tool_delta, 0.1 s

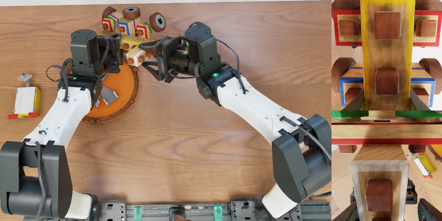R -60 652 378, -87 33 37, 9 84 -53, 50. L -139 693 446, 30 48 82, -8 -85 53, 31. Camera 887, 0 95 32, 100 0 0

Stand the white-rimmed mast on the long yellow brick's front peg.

R501498453500497490501 L501504501500501502469
